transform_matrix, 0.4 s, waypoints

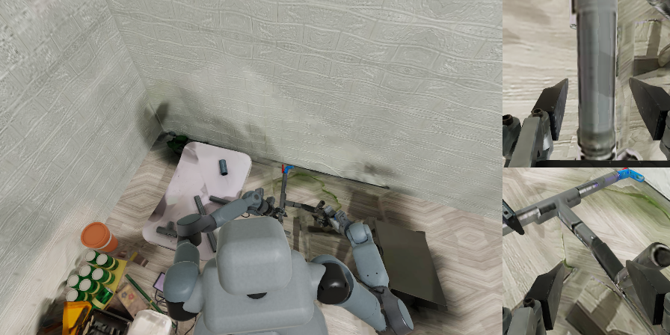R 402 -359 -75, 64 36 -68, 55 -83 7, 56. L 432 -188 -177, -4 -57 -82, -9 -82 57, 54. Camera -124 7 1359, 50 -3 -86, -10 -99 -2
right matrix: 0.538 0.546 0.642 0.402 0.414 -0.835 0.363 -0.359 0.734 0.070 -0.675 -0.075; gripper: 0.056
left matrix: 0.995 -0.089 -0.037 0.432 -0.094 -0.819 -0.566 -0.188 0.020 0.567 -0.824 -0.177; gripper: 0.054

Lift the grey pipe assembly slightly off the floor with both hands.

right matrix: 0.658 0.366 0.658 0.451 0.142 -0.918 0.369 -0.318 0.739 -0.150 -0.657 -0.059; gripper: 0.060
left matrix: 0.994 -0.089 -0.065 0.434 -0.110 -0.818 -0.564 -0.187 -0.003 0.568 -0.823 -0.178
